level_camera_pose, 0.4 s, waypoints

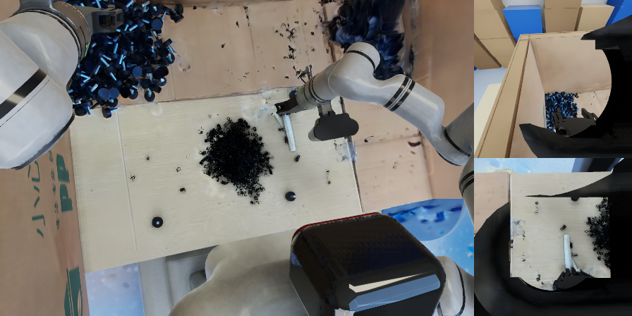R 333 847 211, 0 100 -1, -98 0 -19, 8. L -87 485 239, -1 82 57, 100 -1 3, 62. Camera 857, 24 97 10, 97 -24 0
R583712303500600499402500481008 L478621310499582557600499503062

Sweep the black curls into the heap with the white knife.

R566712297500600500409500458000
